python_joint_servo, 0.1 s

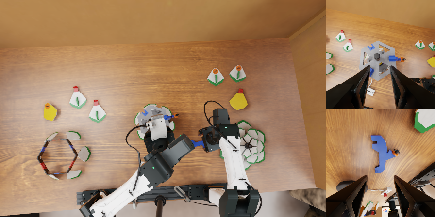R joints -2 95 63 -69 -12 72, 241 -224 80, -15 23 -96, -97 -25 9, 56. L joints -56 105 113 -80 -34 -61, 302 -15 278, 61 12 -78, 20 -98 1, 42. Camera 271 -28 1115, 12 -2 -99, -4 -100 1
right.servo_j([-0.041, 1.666, 1.106, -1.200, -0.217, 1.262])
right.gripper.move(0.056)
left.servo_j([-0.973, 1.827, 1.979, -1.398, -0.589, -1.060])
left.gripper.move(0.042)

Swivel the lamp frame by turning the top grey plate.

right.servo_j([-0.034, 1.672, 1.097, -1.197, -0.202, 1.269])
left.servo_j([-0.974, 1.823, 1.976, -1.399, -0.618, -1.061])
